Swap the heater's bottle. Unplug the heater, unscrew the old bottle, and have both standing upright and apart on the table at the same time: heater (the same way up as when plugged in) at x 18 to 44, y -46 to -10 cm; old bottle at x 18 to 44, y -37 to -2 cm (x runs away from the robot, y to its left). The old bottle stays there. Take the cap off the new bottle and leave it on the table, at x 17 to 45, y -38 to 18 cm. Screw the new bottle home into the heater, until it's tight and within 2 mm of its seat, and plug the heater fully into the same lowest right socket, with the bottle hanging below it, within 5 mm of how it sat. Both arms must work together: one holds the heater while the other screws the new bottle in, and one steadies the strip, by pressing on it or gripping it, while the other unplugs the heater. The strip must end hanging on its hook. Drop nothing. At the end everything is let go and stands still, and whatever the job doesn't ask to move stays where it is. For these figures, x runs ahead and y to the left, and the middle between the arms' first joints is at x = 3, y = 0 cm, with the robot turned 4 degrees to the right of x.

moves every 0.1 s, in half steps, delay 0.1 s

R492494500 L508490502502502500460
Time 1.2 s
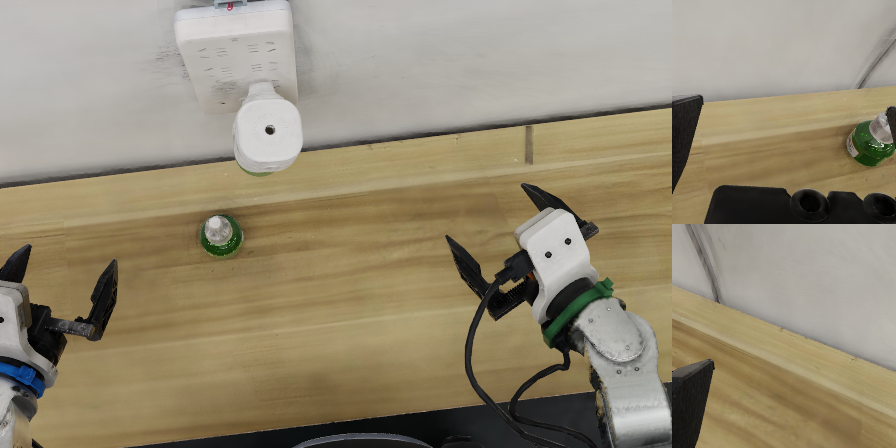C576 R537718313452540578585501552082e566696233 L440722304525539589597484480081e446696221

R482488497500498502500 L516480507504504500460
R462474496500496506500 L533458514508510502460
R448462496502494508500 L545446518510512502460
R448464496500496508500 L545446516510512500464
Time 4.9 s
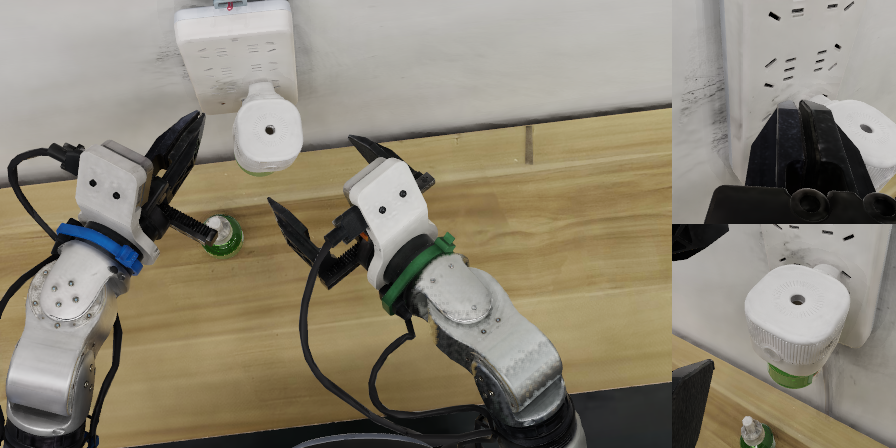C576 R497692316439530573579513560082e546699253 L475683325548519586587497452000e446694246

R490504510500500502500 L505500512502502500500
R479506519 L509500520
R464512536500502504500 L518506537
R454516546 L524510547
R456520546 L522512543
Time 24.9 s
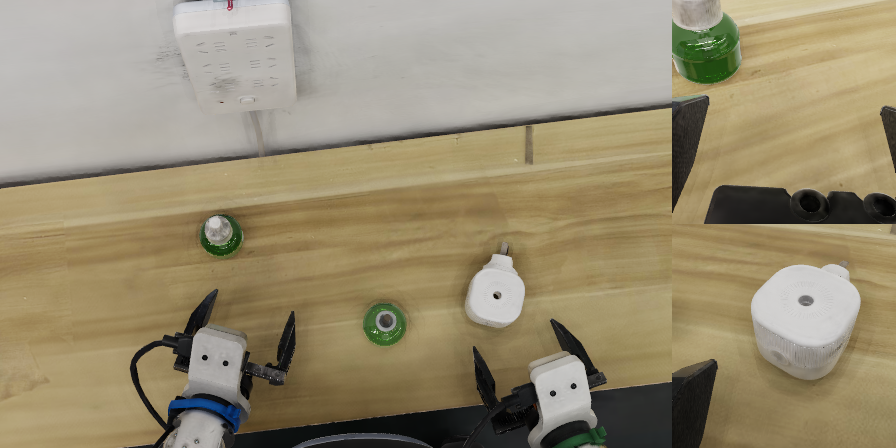C576 R547745287474543586596501528079e562694215 L481746297525545586596498473076e463702219

L459498516498486504500
L465500512498488502500
L467500510498490502500
L469500511500490502500
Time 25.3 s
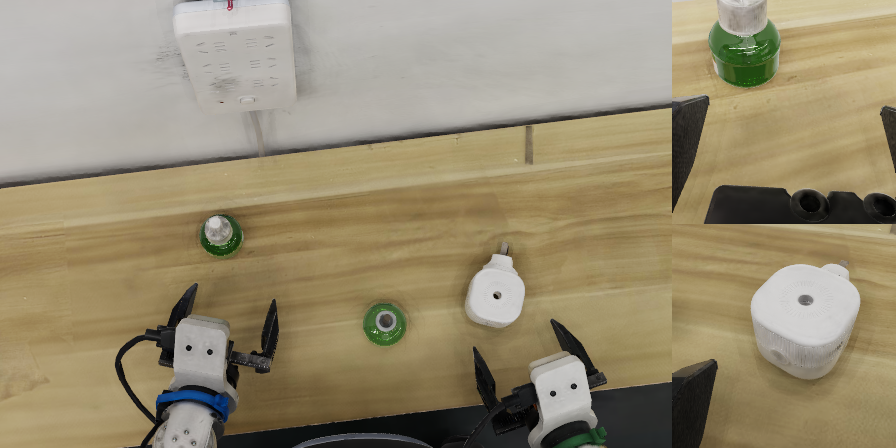C576 R547745287475543586596501528079e562694215 L476746299519546587598498480076e463702220

L471498511500490502500
L469500511500490504500
L474502507498492502500
L478500505498494502500
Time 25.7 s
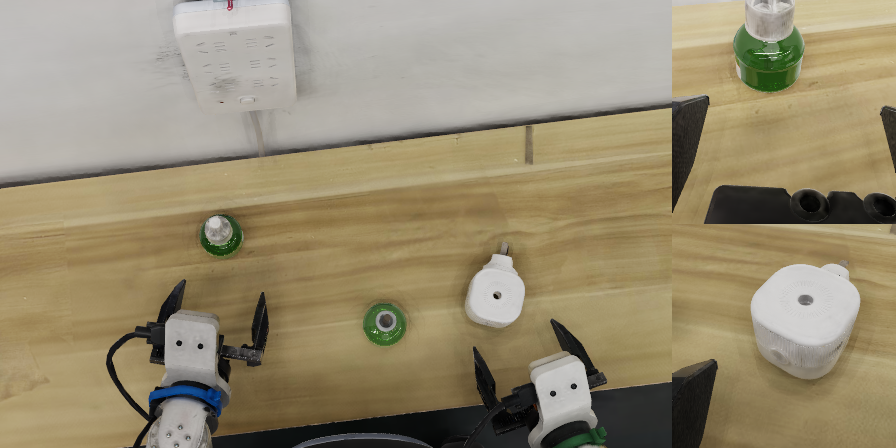C576 R547745287475543586596501528079e562694215 L473746300515546587599498484076e463703220

L482502503
L486500503
L486500503
L486500503
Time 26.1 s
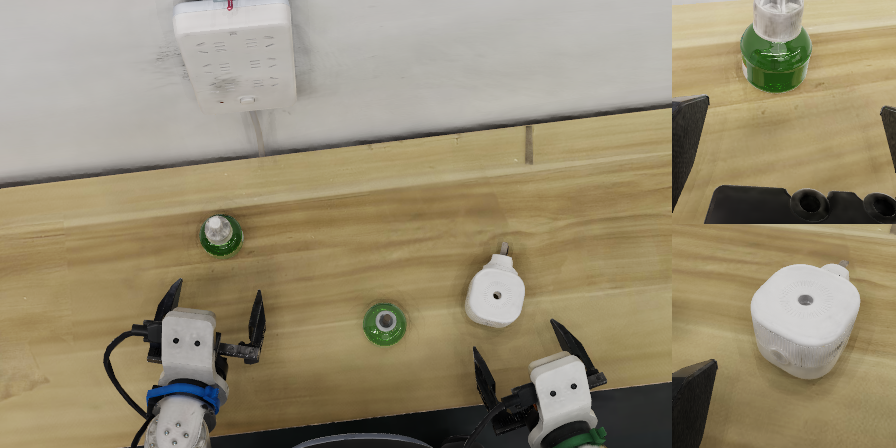C576 R547745287475543586596501528079e562694215 L473746300515547587599498485076e463703221

L486500503
L486500501
L486500501
L486500501
L486500501
L486500501
L490500502
L494500502
hold
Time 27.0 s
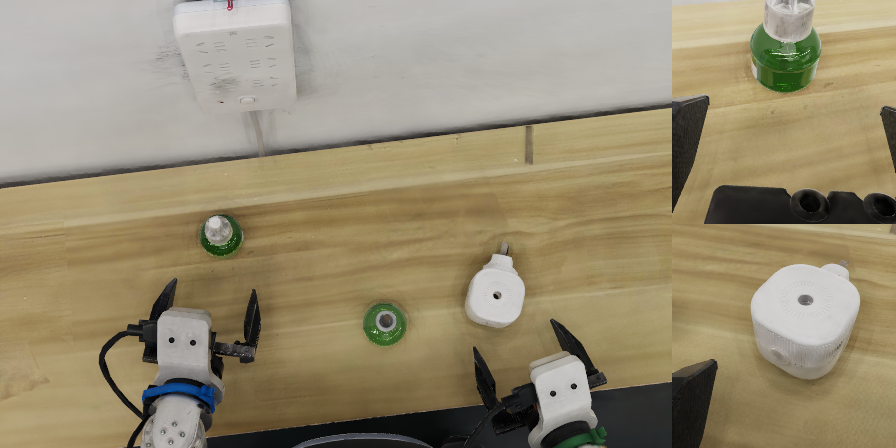C576 R547745287475543586596501528079e562694215 L471746300513547587599499486076e463703221

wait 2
L499506516
L501512530
L502524550
L503532560
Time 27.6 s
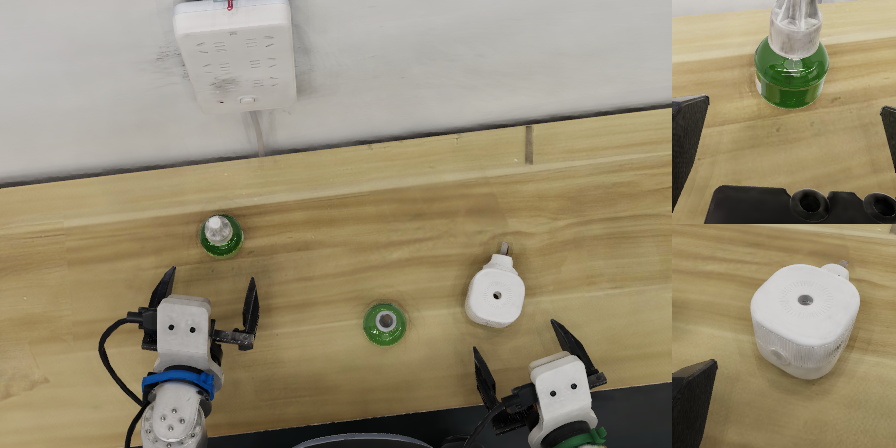C576 R547745287475543586596501528079e562694215 L471746305513546588599500486076e463703225

L504528540
L503530530
L504528534
L506524538
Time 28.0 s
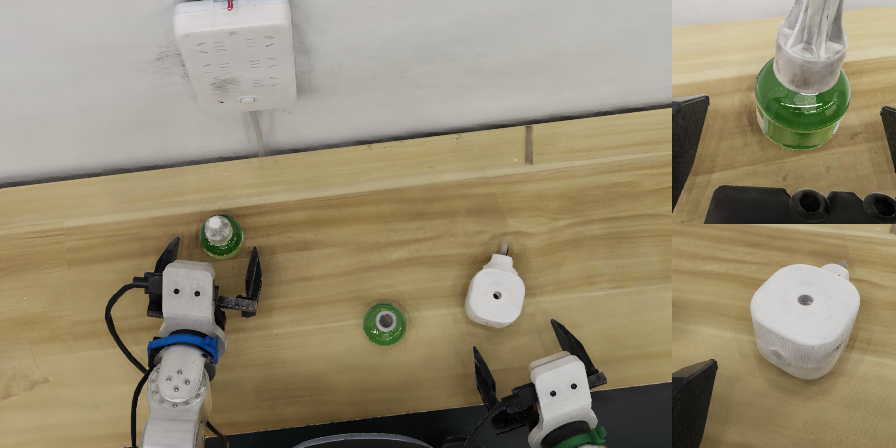C576 R547745287475543586596501528079e562694215 L471750314513546588599500486076e464703236

L505526522
L504518504498500500460
L504510498500500498460
L504502498500502498460
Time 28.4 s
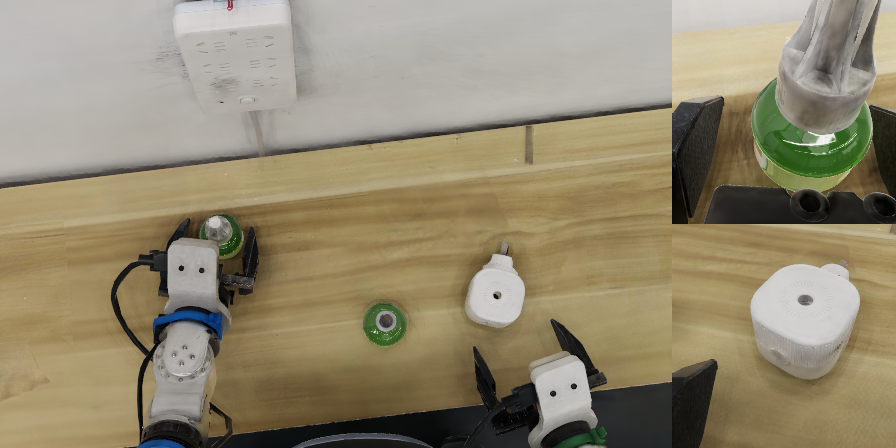C576 R547745287475543586596501528079e562694215 L471753318512547587599500486054e466702245

L506500500500502498460
L506500502500502500460
L506500502500502500460
L506502500500502500460
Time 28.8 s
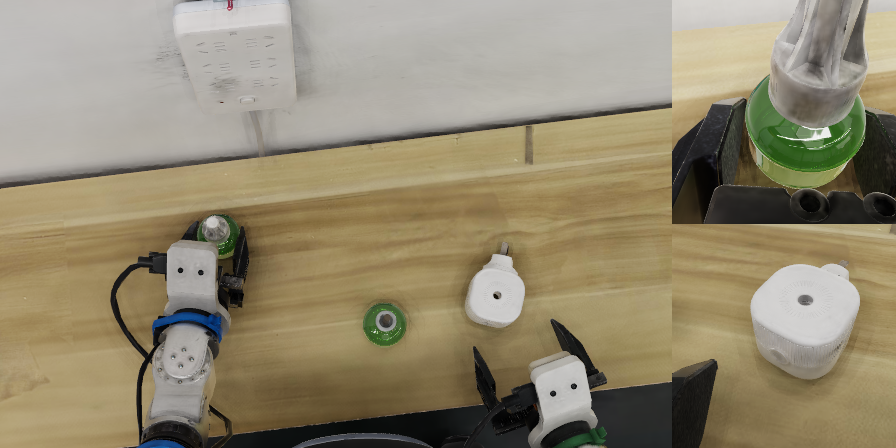C576 R547745287475543586596501528079e562694215 L471753318513546588599499486043e466702246

L506500500
L506502500
R496492500500498500473 L506488500
R494484500500498500473 L506474500
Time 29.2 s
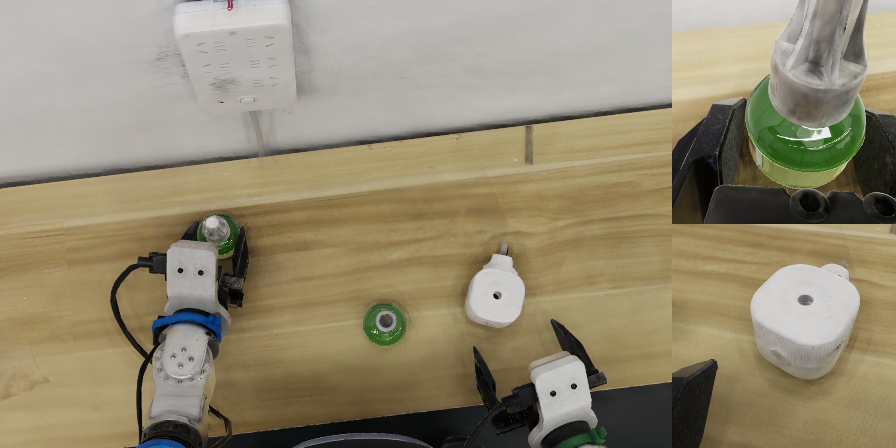C576 R547745287474543586596501528074e563693215 L471753318513546588599499486043e466702245

R486460499500494500484 L508440504
R476442499500490500500 L508410510
R466422498502486502500 L518392505502508500490
R458410500502484502500 L528386497502514500490
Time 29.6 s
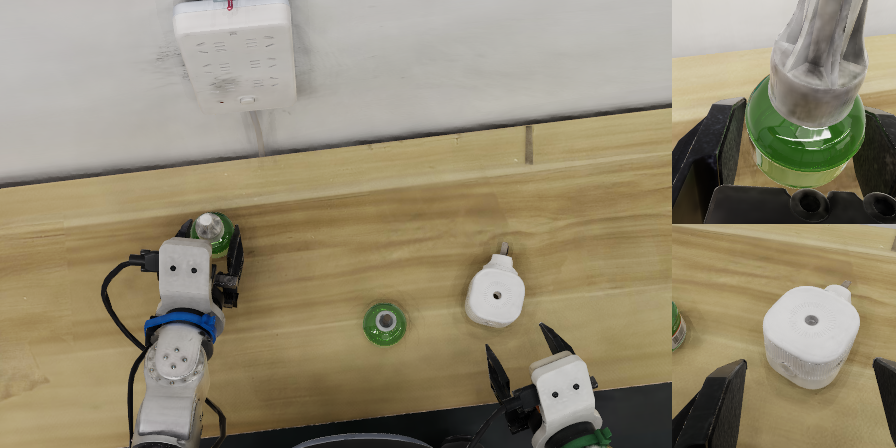C576 R546738287472544585595500532053e565690212 L471745317512547587599499486043e463703236

R454404502502482502500 L547394480502526498490
R452402504502480502500 L560402467502534498490
R448406506502478502500 L570416459502542498490
R442410505502476502500 L572426455500544498490
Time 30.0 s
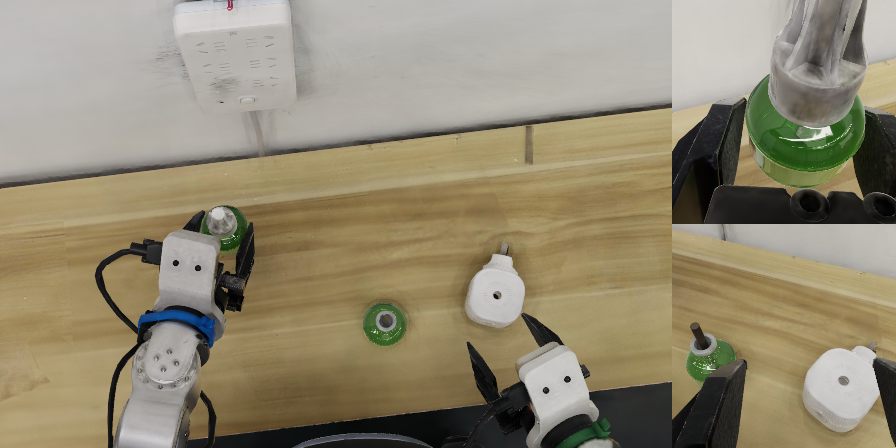C576 R539723286462544582591499542053e571684210 L477727313525547585596500472043e458703230

R434418507500474502500 L570438451500544498490
R429422511500472502500 L570442449500544498490
R425434511500468502500 L568446449500544498490
R426444509498466502500 L568446451500542498490
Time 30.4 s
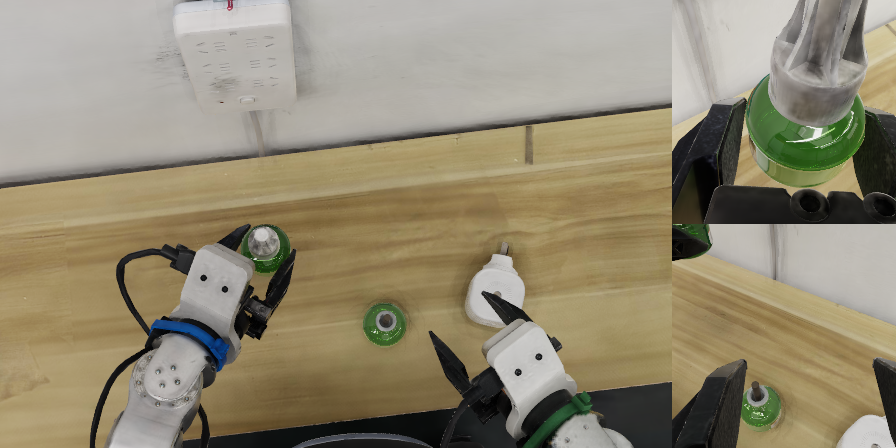C576 R527708288449543575582499557053e576684217 L489717306546547575585499448043e453701229

R430456507496468500500 L552456462500532498490
R440466503496472500500 L535470474500522500490
R452478502496478500500e505502574 L521484483500514500490
R462484500496482500500e503494562 L512490491500508500490
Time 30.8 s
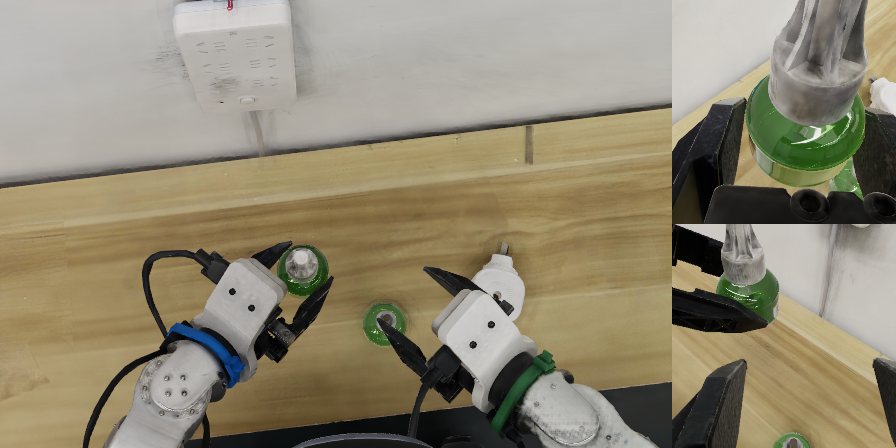C576 R515700291436542564570499571053e577688232 L497710300559546566575499434043e451700231

R468486503496486500500 L506494496
R474488505496490500500 L502496500
R480492505496492500500
R484494505498494500500
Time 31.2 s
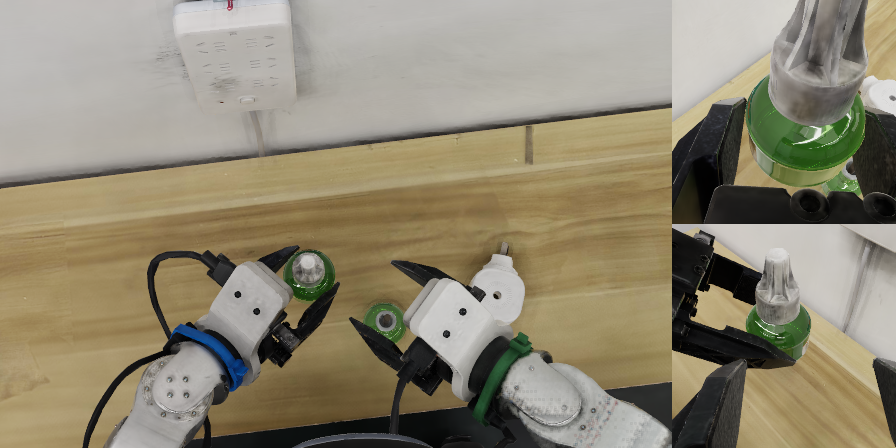C576 R510697291430543557563500577053e576687241 L498709299561547564573499432043e451700232

R488494505498494500500
R488490507e503488526
R488490507500494500500e505486528
R486490507
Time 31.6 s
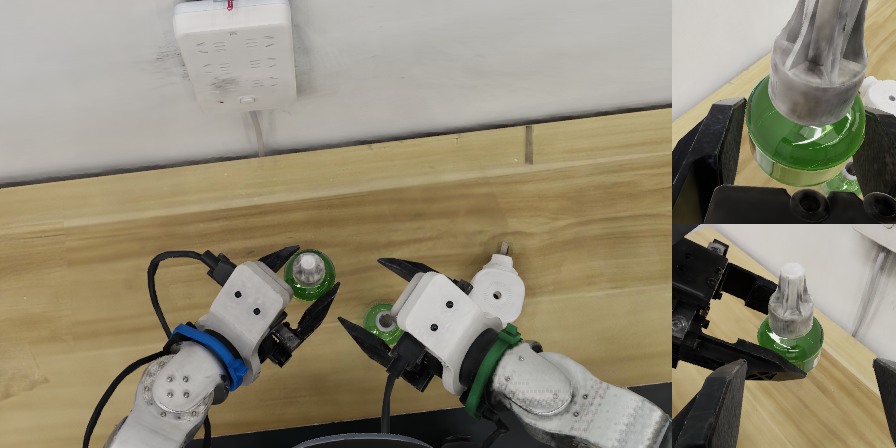C576 R507696291428544554560500580053e576687245 L498709299561547564573499432043e451700232

R490490508
R496494508
R500498506
R500496508
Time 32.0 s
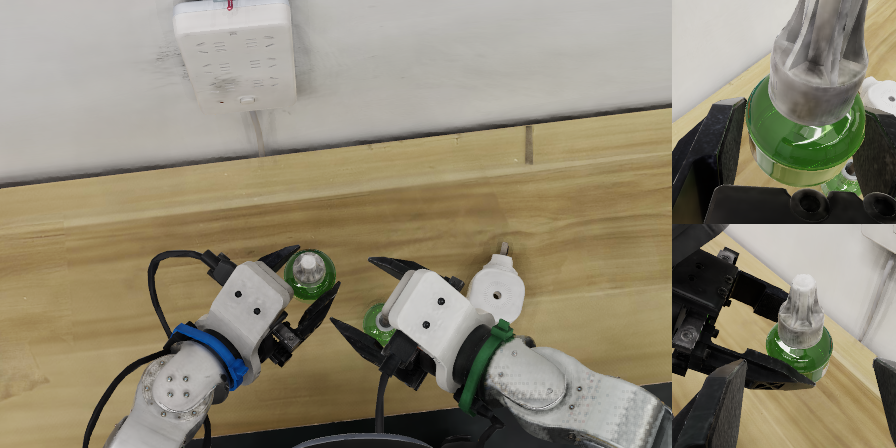C576 R506695291427544552559501581053e576686248 L498709299561547564573499432043e451700232

R500496508
R500494508
R500494508
R500494508
R500494510
R500494510
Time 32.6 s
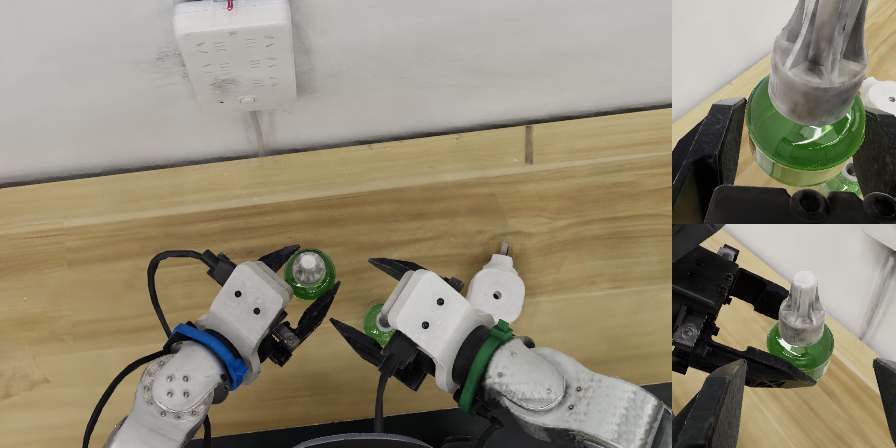C576 R506695291427544552559501581053e575686248 L498709299561547564573499432043e451700232

R500494510
R500492510
R500492508
R491498514 L502502502502502502490
R483504517 L504506504504502502490
R467516526 L502506504
R458526534 L500508502
R458526534 L498508500
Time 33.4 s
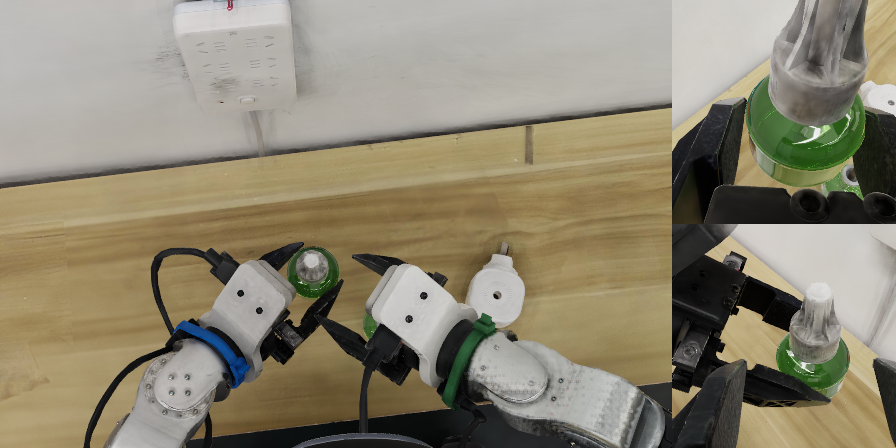C576 R501697293426543552558502581053e573688250 L499709299562545564572500431043e450699232

R467522530 L498506500
R479518523
R483518519
R491514512500500496460 L504496502
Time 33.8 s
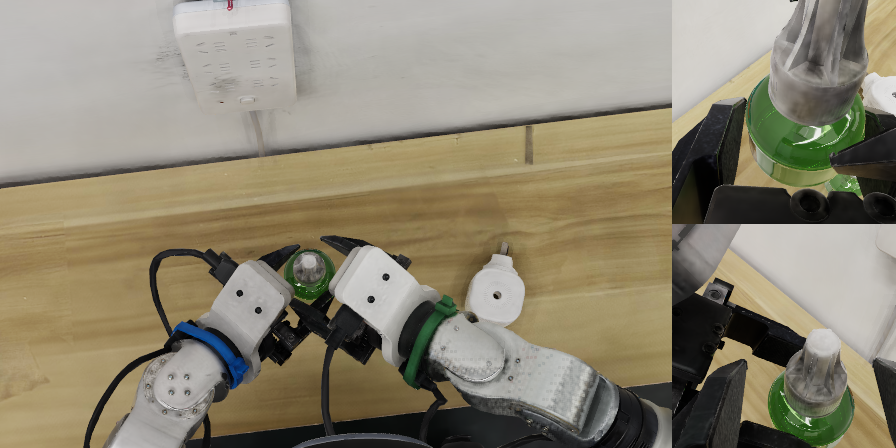C576 R496699297426542553559501581053e567691254 L498710299561547564573500431043e450699232

R498510508500498496460 L506494502
R502506506500500496461 L504494502
R498502502500498498474 L502494502
R498502502500498498474 L502494502
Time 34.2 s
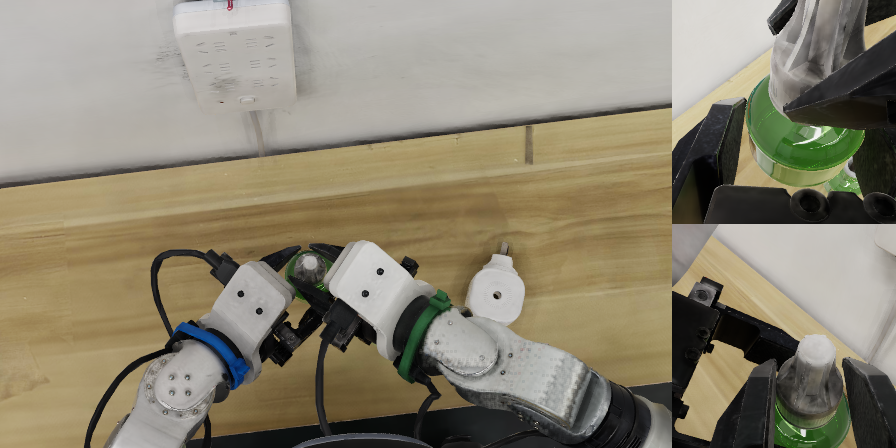C576 R495701298427542554559501580026e567691254 L498711299561547564572500431043e450699232

R498502502500498498474 L502494502
L502494502
L502494504
L502496502508500496516
L502496502512500491516
L502498500521500483514
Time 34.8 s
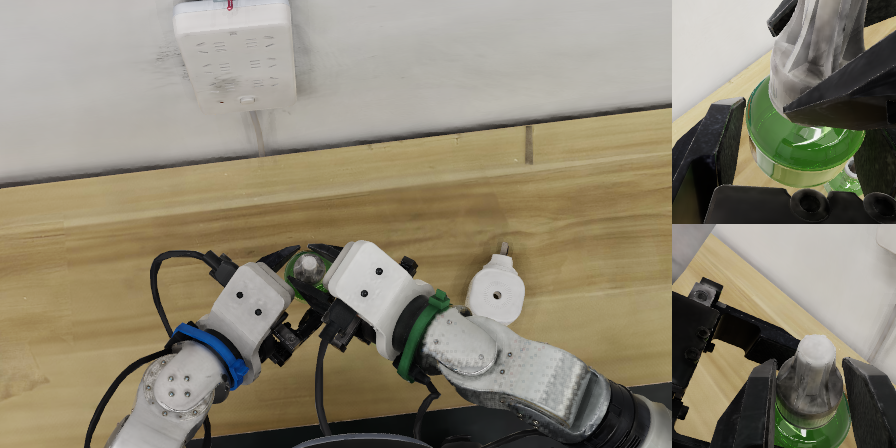C576 R495701298427543553559501581026e566691255 L498710299562545565572500431050e450699231

R500496506 L498506500523500477500
R500494506 L496508500527500473500
R500492506 L496508498529500471500
R500492504 L496508498529498473500
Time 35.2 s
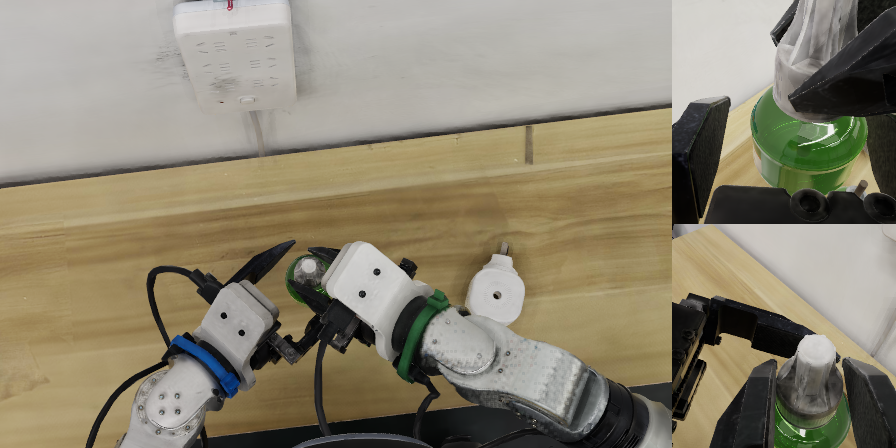C576 R495702297427545552558501581026e566691255 L498710299567526570572499431057e452700224

R500492504 L494510496527498473500
R500492504 L496512496521500479500
R500492504 L496514494515500485500
R500492504 L498510494506500492460
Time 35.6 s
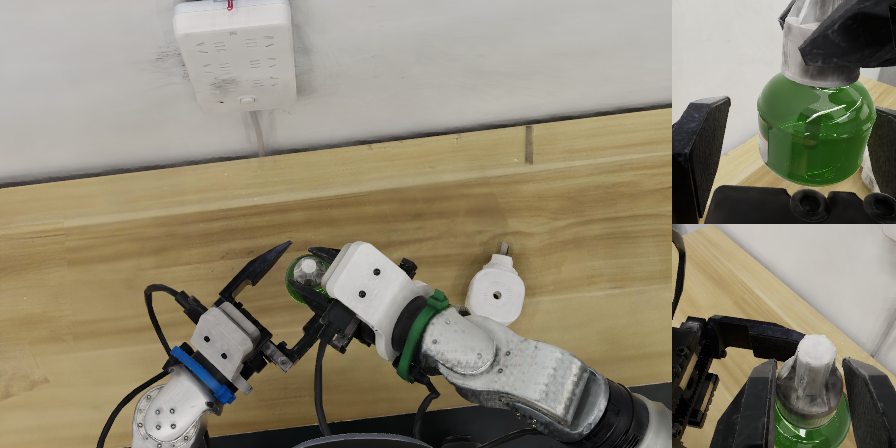C576 R495702297427545552558501581026e566691255 L497711299569504573573500431057e456701222

R500492504 L500506496500498496460
R500494504 L496506500496496498460
R500496502 L498508500496496498460
L498510500496498500460
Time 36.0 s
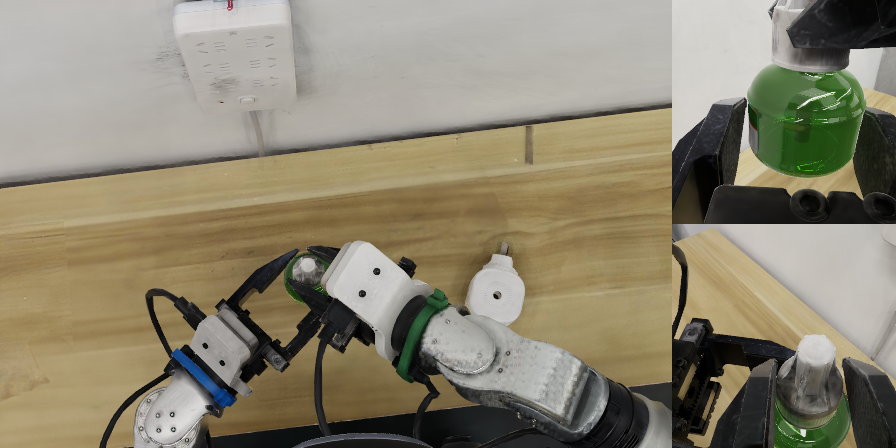C576 R495702298427544552558501581026e566691255 L498711298570500572572501430043e457701222

L498510500496498500460
R500498502502492500490 L498510500494506500490
R500498500502484500490 L498510498494514500490
R500498500500470502490 L498510498494528500490
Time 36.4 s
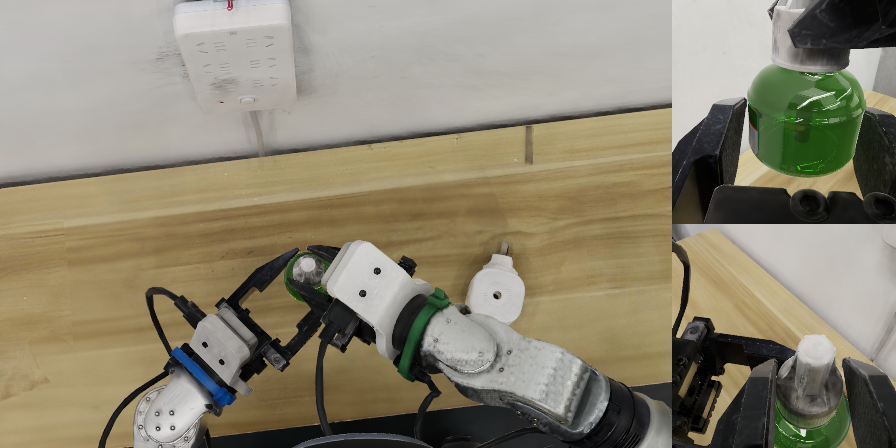C576 R495701298425543551556500583026e567690255 L498711298571499570570501429043e456701223

R498500498498462500490 L496512496494534500490
R498500498500456502490 L496510498494538500490
R498502496500454502490 L494510496494540500490
R498502496500454502490 L496510496492540500490
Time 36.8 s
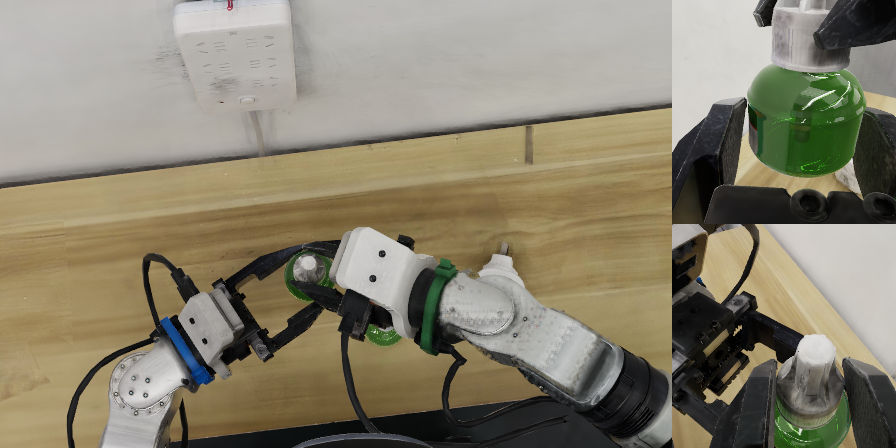C576 R495701298416543532536500593026e570685259 L498710298585500553553502415043e453701231

R498502496498454500490 L494510496492540500490
R500504496498454500490 L496510496492540500490
R502502494498454500490 L496510496494540500490
R502502494498454500490 L496516498494540498490
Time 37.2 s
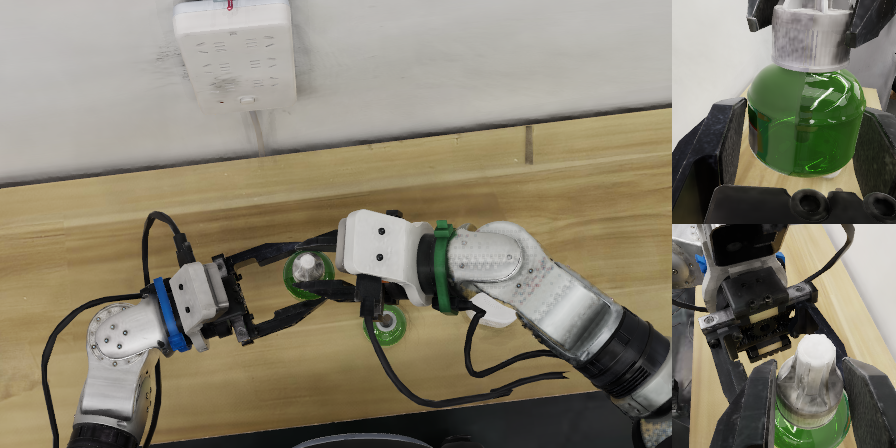C576 R494701297410543508509501600026e569681264 L498710298596501529529501404043e452699241

R502502496498454500490 L496520498494540498490
R502502496498460500490 L496522498492532498490
R502500494498468502490 L494522496492526500490
R502484496498482502490 L498512494494512500490
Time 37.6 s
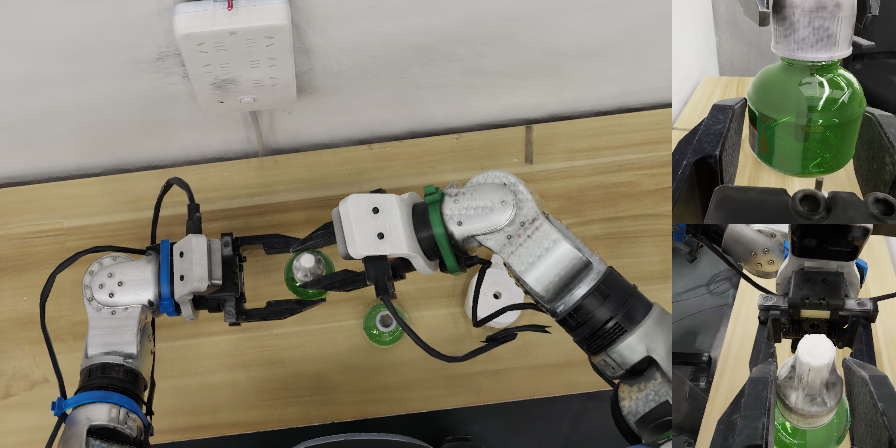C576 R494702297411543485484501599026e565679269 L499712298600500504504501400043e456696253

R500468498500492502490 L498506494
R500444500500512502490 L502498492496496500490
R500424504500528504490 L507494488
R504416506500538504490 L511490488496496500490
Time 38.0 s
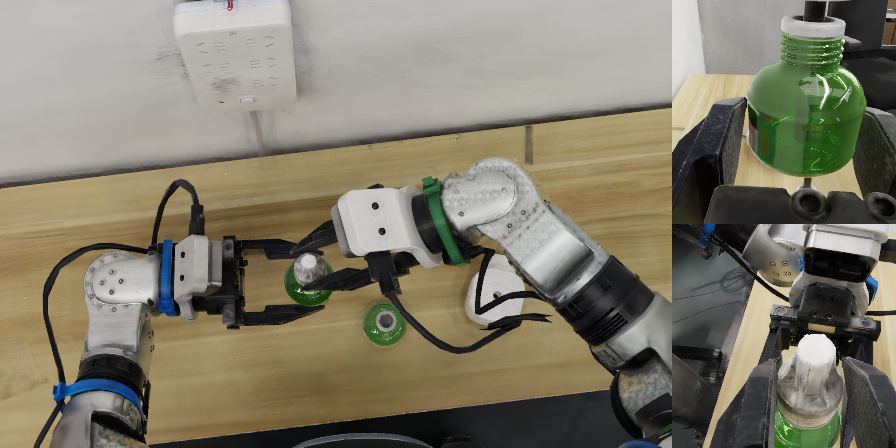C576 R495697296412544484483501598026e565677270 L499713296600500502502500400043e455695255

R506422502498540504490 L513490489
R536458504496542502490 L510492490498496502490
R560490503496540500490 L508496492e478492491
R558502507498530500490 L506498494e482490497
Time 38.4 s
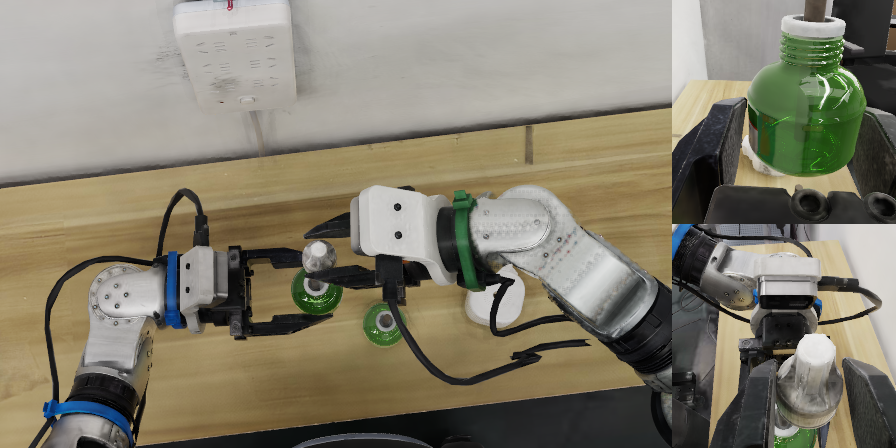C576 R499688297411545505507502600026e572674266 L501711294600500504504500400043e451695250

R556500507502526502490
R564508509502530502490 L502496502
R564510509502530502490 L498500506
R560510511504528502490 L496500506
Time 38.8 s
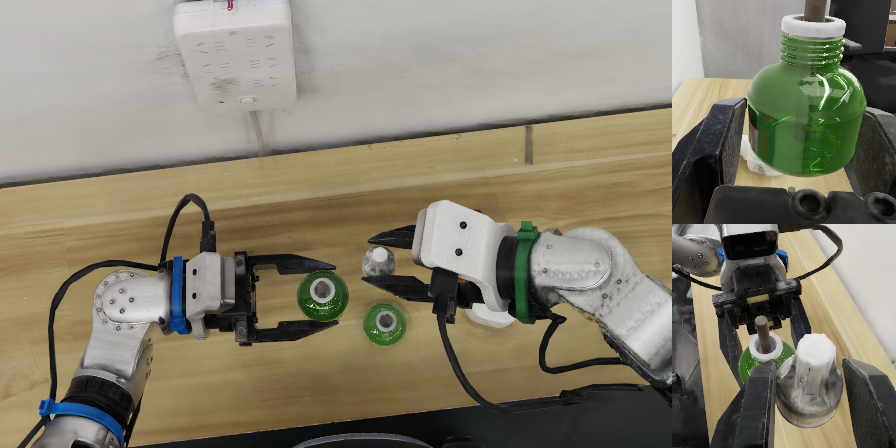C576 R510693297414547521525504597026e580674256 L502711293600500503503500400043e449694250

R563516513504528502490 L496502506
R568524511504530500490 L496502506
R565528515506528500490 L496502506
R565534515506528498490 L498500506
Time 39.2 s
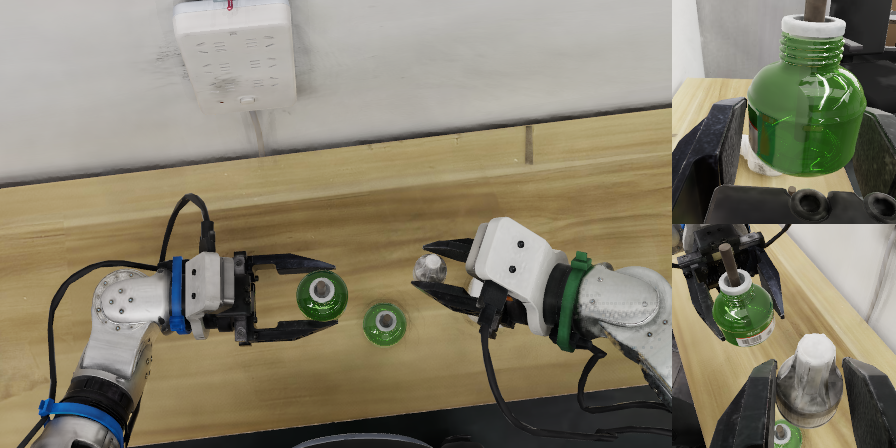C576 R521698297419547534541505591026e584673245 L501711293600500503503500400043e449694250

R569542517504528498490 L498500506
R553530515504522498490 L498500504
R549534514504520498490 L498500504
R554544511504520496490 L498500504
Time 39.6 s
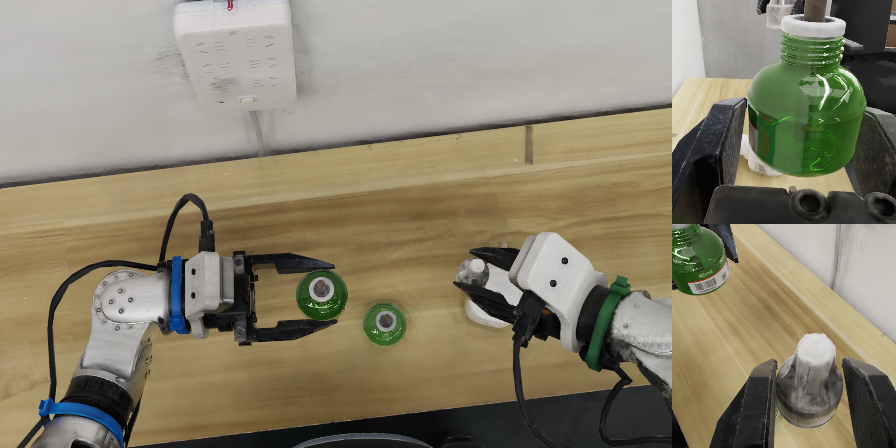C576 R531705298425547545553504584026e585675237 L501711293600500504504500400043e449694250

R562560509500524496490 L498500504
R550546506502518496490 L498500504
R548548504500518496490 L498500504
R554556501498518496490
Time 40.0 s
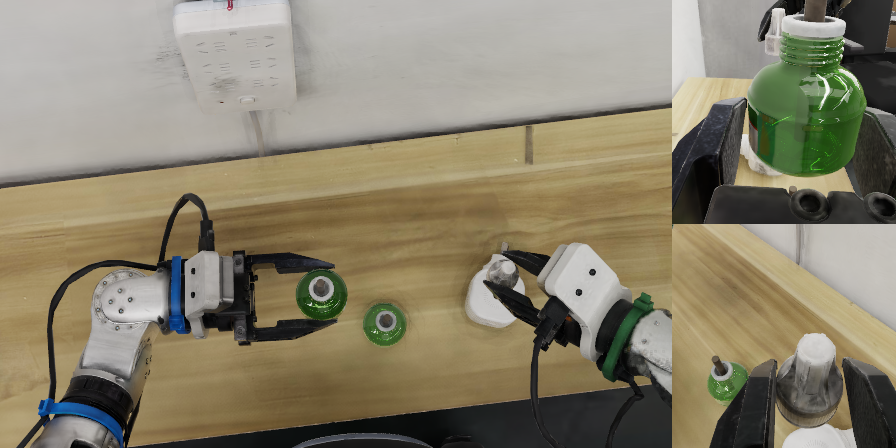C576 R539714299431548554563502578026e584678233 L501711293600500504504499400043e449694250

R562566501498522496490 Le494492508
R550552498498516496490 Le494492508
R550552498498516496490
R554558497496518496490
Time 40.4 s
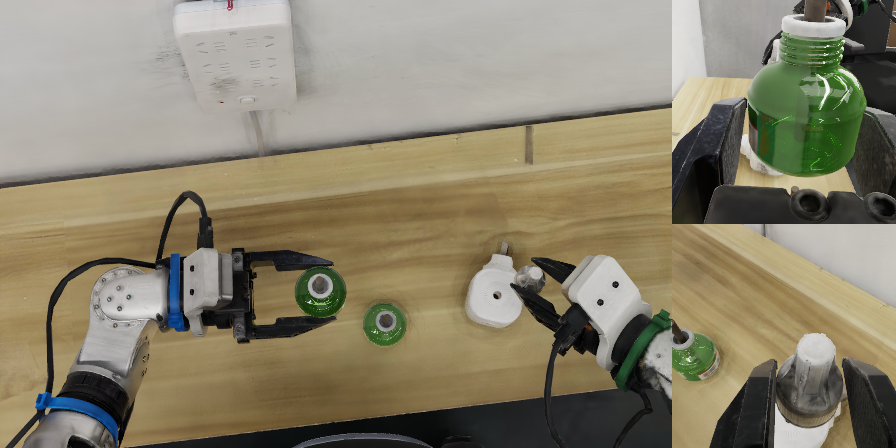C576 R547722299438549561571502571026e581681230 L501710293600500504504499400043e448693251

R562568497496522496490
R548552496496516496490
R548552496498518496490
R552558496498520496490
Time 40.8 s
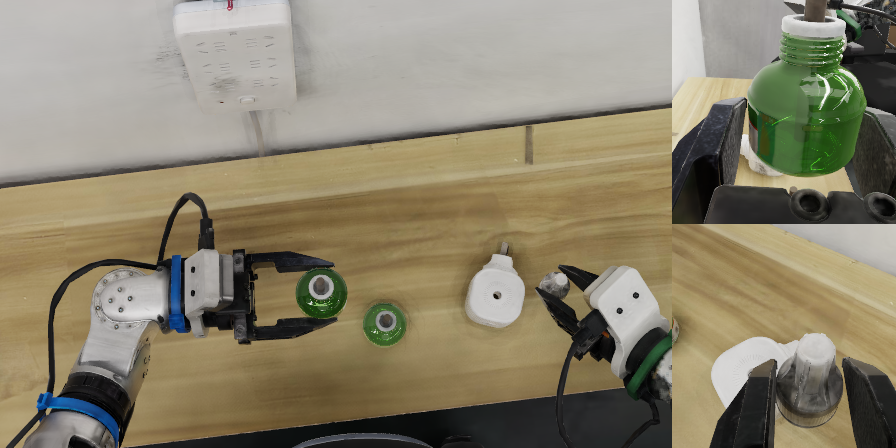C576 R555732300445550567578501562026e578685230 L501711293600500504504499400043e448693251

R560570495496524496490
R546550492496516496490
R541556490496522498490
R536566494498528498490
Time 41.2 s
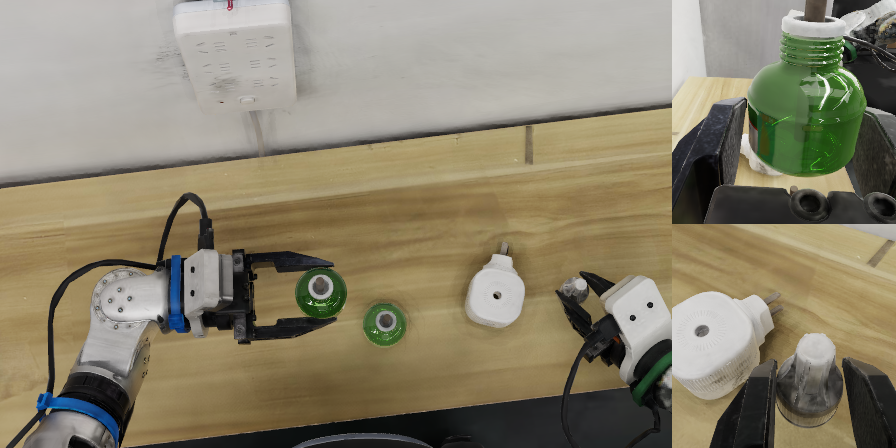C576 R561741300454551573585501553026e574690232 L501711293600500504504499400043e448693251

R530574493496536498490
R527570489494534496490
R519552487496526496490
R515538489496520496490
